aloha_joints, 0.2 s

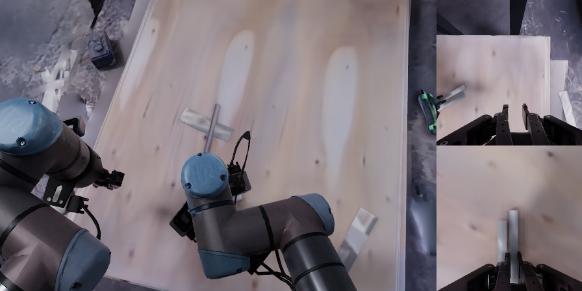R joints 116 -64 90 -116 -91 -93, 515 72 115, 0 0 -100, -87 -50 0, 13. L joints 71 -90 104 -103 -90 -19, 494 304 241, 0 0 -100, -1 100 0, 26. Camera 395 24 907, 34 8 -94, 22 -98 0
[1.247, -1.576, 1.816, -1.800, -1.570, -0.326, 0.30, 2.030, -1.108, 1.569, -2.024, -1.581, -1.621, 0.15]

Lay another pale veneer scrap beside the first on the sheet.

[1.247, -1.576, 1.816, -1.800, -1.570, -0.326, 0.31, 2.030, -1.102, 1.571, -2.032, -1.581, -1.621, 0.30]
